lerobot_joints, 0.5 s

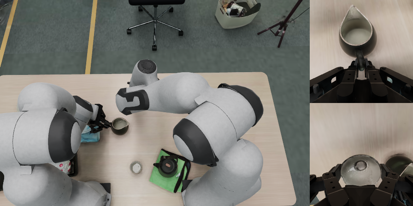R joints 22 13 12 -139 18 158 71, 431 48 104, 2 20 -98, -99 17 1, 68. L joints -26 5 25 -160 -61 146 113, 330 191 53, -4 -46 -89, -98 19 -5, 11. Camera -29 -23 1151, 39 -3 -92, -4 -100 1
{"right_j1.pos": 21.7, "right_j2.pos": 13.0, "right_j3.pos": 11.5, "right_j4.pos": -138.7, "right_j5.pos": 18.3, "right_j6.pos": 158.1, "right_j7.pos": 70.8, "right_grip.pos": 80, "left_j1.pos": -26.3, "left_j2.pos": 5.1, "left_j3.pos": 24.8, "left_j4.pos": -159.5, "left_j5.pos": -61.4, "left_j6.pos": 145.8, "left_j7.pos": 112.7, "left_grip.pos": 12}

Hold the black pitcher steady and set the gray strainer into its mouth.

{"right_j1.pos": 27.2, "right_j2.pos": 6.1, "right_j3.pos": 14.4, "right_j4.pos": -145.1, "right_j5.pos": 17.8, "right_j6.pos": 159.5, "right_j7.pos": 80.4, "right_grip.pos": 33, "left_j1.pos": -26.3, "left_j2.pos": 5.1, "left_j3.pos": 24.8, "left_j4.pos": -159.5, "left_j5.pos": -61.4, "left_j6.pos": 145.8, "left_j7.pos": 112.7, "left_grip.pos": 0}
